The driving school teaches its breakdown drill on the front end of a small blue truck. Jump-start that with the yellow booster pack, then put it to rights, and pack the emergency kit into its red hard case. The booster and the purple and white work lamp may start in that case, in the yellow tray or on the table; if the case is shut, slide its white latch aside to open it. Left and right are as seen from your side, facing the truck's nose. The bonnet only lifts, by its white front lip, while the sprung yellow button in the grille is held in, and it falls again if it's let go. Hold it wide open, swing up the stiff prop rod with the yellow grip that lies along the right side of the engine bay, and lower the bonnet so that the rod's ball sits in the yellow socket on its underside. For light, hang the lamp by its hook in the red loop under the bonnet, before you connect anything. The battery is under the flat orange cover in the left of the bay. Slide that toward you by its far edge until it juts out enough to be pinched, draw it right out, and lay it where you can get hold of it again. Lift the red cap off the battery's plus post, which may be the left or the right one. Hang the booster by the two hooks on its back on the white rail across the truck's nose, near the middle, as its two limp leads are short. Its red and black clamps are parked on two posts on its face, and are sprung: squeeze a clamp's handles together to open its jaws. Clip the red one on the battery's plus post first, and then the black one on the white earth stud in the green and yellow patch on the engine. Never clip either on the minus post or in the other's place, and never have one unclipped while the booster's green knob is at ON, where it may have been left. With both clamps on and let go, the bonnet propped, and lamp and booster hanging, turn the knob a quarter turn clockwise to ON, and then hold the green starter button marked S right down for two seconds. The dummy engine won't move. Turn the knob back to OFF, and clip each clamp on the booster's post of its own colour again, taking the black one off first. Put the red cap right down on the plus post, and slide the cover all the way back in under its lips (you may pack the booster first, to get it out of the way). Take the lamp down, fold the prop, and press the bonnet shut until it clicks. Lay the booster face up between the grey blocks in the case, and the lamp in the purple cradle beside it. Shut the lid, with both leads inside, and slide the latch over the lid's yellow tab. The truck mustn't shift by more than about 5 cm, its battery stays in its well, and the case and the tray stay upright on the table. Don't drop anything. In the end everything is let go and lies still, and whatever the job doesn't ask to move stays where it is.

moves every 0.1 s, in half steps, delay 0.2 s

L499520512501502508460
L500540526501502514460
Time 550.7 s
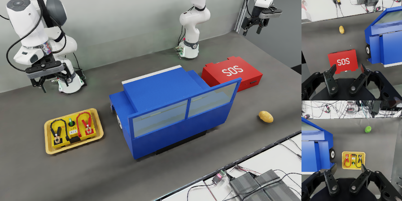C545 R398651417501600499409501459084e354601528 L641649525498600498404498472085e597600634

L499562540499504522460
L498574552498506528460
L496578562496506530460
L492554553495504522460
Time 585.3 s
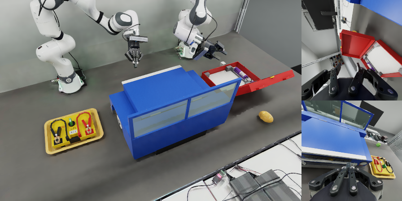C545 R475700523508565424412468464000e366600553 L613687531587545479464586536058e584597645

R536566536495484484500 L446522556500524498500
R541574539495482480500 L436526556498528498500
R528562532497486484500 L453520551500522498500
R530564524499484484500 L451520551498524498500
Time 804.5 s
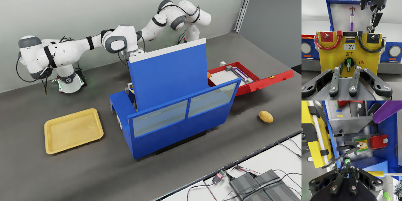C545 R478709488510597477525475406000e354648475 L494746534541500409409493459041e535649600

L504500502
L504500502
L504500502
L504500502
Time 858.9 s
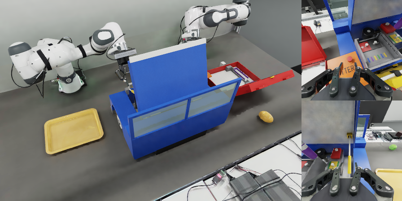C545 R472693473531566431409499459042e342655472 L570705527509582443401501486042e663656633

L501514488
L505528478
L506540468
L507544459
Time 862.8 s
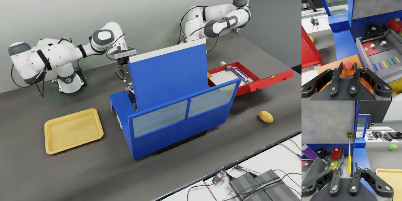C545 R472693473531566431409499459042e342655472 L571718518509582443401501485042e662657628

hold
hold
L498498500500500502460
L500498500502500502460
L500498500502500502460
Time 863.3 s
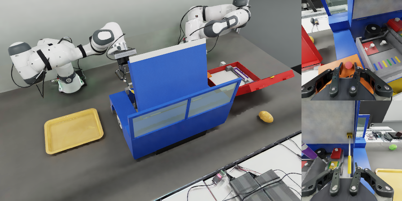C545 R472693473531566431409499459042e342655472 L571718518509582443401501485042e662657628

L498500500502500502474
L498502500502500502475
L498502500502500502475
hold
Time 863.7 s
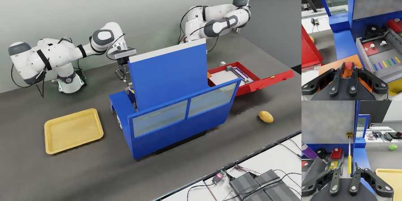C545 R472693473531566431409499459042e342655472 L571717518510582443401501484026e662657628

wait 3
L498476500
L498452500
L498428498
L500418494
L488432477
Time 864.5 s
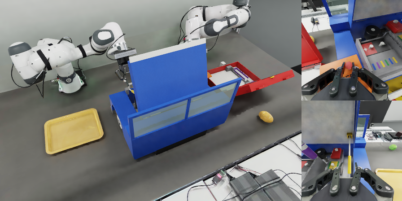C545 R472693473531566431409499459042e342655472 L571714519509582444401499484026e662657628

L475452462
L454478441
L435492426
L439500434504502496490e444456418
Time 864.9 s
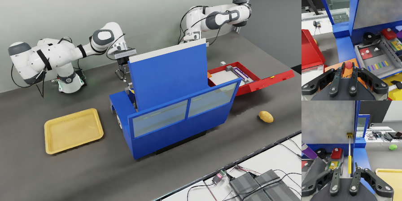C545 R472693473531566431409499459042e342655472 L570704517508582443401498483026e661656627

L439502428502500494490e434450416
L443502424501498492490
L462498434499496490490
L461494430497494490490
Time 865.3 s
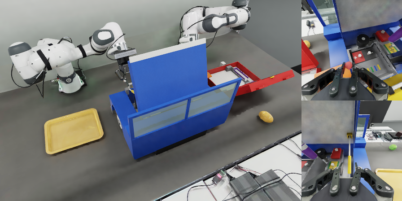C545 R472693473531566431409499459042e342655472 L560704509504583444401496486026e656656616

L463492432495494488490
L466490434495494488490
L472500442493494488490
L481506449493494488490
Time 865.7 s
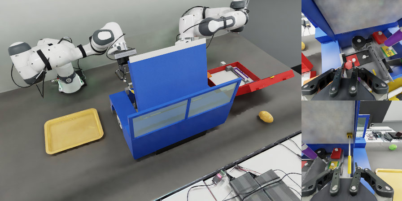C545 R472693473531566431409499459042e342655472 L552705501504584446401496486026e649655606

L491506460491494491490
L502508468491494491490
L506506472489496491490
L506506474489496491490
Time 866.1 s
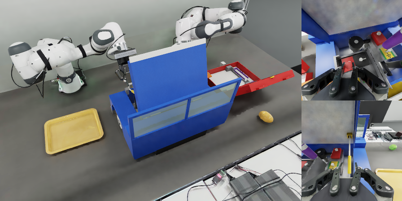C545 R472693473531566431409499459042e342655472 L549708498505585448401497485026e645655602

L504500474487496491490e478454499
L504502474487496491490e478454499
L504502474487498489490
L506500476487498489490
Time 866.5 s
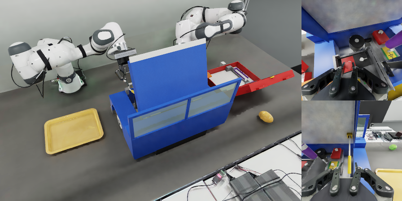C545 R472693473531566431409499459042e342655472 L549710498505586448401496485026e645655602

L504498476487498489490
L504498476487498489490
L505498478487496489490
L505498478487496489490
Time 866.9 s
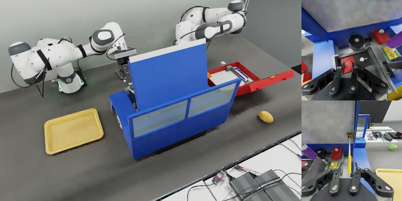C545 R472693473531566431409499459042e342655472 L549712498505585448401496485026e645655602

L505498480489496489490
L505498480489498489490
L505498480489498489490
L505498480489498491490
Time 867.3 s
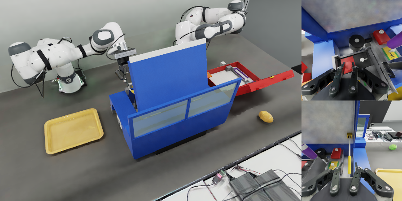C545 R472693473531566431409499459042e342655472 L549712497505585448401496484026e645655602

L505496484491498491490
L505496488493498490490
L505496492495498492490
L505496492498498494490
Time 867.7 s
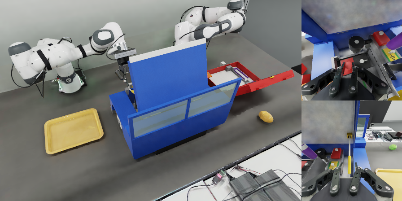C545 R472693473531566431409499459042e342655472 L549712496507583445401497484026e644653601

L505496492
L502492496
L502492498
L500492500
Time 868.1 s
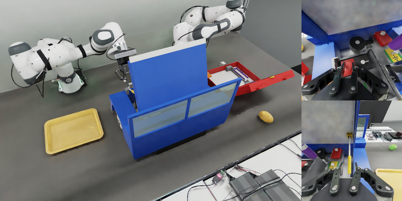C545 R472693473531566431409499459042e342655472 L550712495510583444401500483026e642650601

L500494500
L500494500
L500494502
L498494502
L498496504
hold
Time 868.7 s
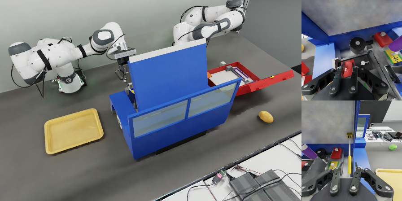C545 R472693473531566431409499459042e342655472 L550712495510582444401500483026e642650601

L500502504
L502502504
L502502504
L502502504
L502502504
L502502504
L502502504
L500502504
L498502506
L498502506
L498502506
L498502506
L498502506
L496502506
L498502506
L498502504
hold
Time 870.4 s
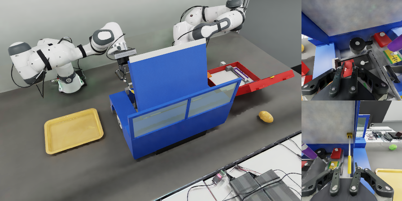C545 R472693473531566431409499459042e342655472 L550711495510582444401500483026e642650601

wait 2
L500502500
L500506500
L500512500
L500516500
L500522500
L500526498
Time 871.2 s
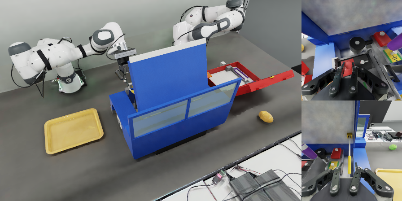C545 R472693473531566431409499459042e342655472 L549712495510582444401500483026e642650601

L500524496
L500530496
L500536496
L500538496
L500540498
L500540498
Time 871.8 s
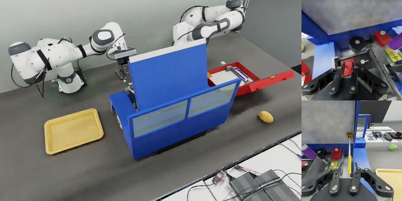C545 R472693473531566431409499459042e342655472 L550713496510583444401501483026e642650601

L498532498
L498524498
L498522496
L498520496
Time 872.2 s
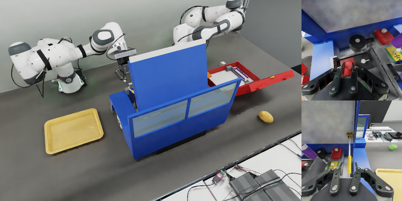C545 R472693473531566431409499459042e342655472 L550715496509583445401500484026e642650601

L498520496
L498520496
L498518496
L498510496
L498504496
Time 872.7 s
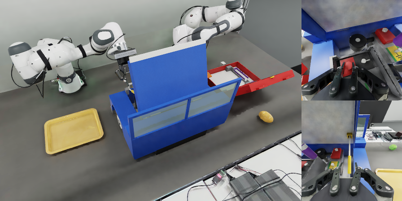C545 R472693473531566431409499459042e342655472 L550717496510583445401501483026e642651601

L498502498
hold
L498502498500502502514
L498502498500502502510
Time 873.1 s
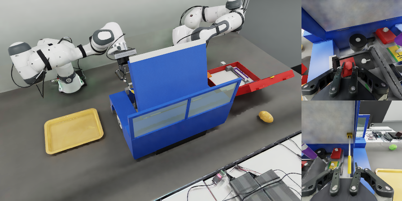C545 R472693473531566431409499459042e342655472 L550717495511582444401501483026e642651600

L498502500500502502510
hold
hold
hold
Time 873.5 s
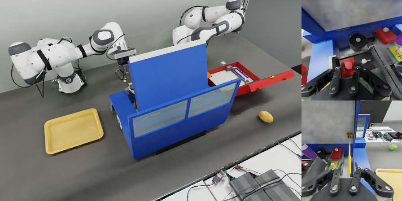C545 R472693473531566431409499459042e342655472 L550718495511582444401501483036e642651600

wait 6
L495480514
L494462528
L491442541
L493426551
L484422567501500492500
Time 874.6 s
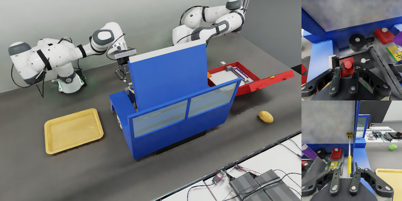C545 R472693473531566431409499459042e342655472 L549716496510582443401500484036e642651601

L475422578501500484500
L462434585498502474500
L452442587498502464500e430388507
L449450582495500458500e408372504
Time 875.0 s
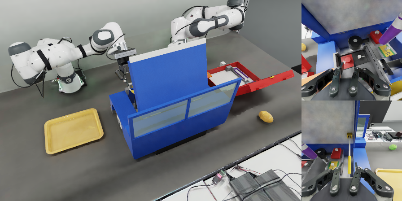C545 R472693473531566431409499459042e342655472 L546707504510581442401502485036e643649603

L447450578493500452500
L447444574491502449500
L450444567491502451500
L450444565489502451500
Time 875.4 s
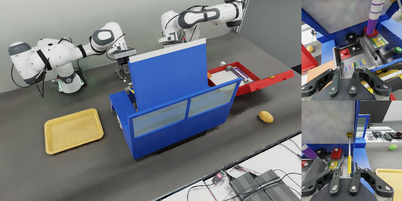C545 R472693473531566431409499459042e342655472 L537703516519579442402515489036e636641601

L448448566489504451500
L456452555491502457500
L452454555491504455500
L446456556491506453500e356398540
